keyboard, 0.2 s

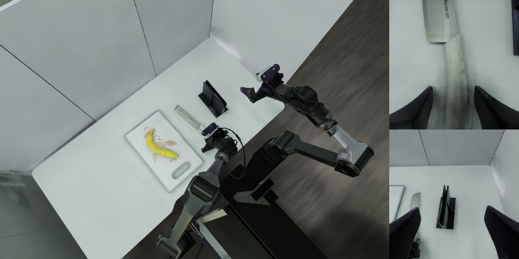R 217 755 412, -53 61 59, 74 1 67, 79. L 84 1079 288, -32 87 37, 75 0 66, 52. Camera 1095, 0 96 29, 100 0 0

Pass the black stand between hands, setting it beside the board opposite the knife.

R> x2 L> a3 r17 s7 k1 e2 z4
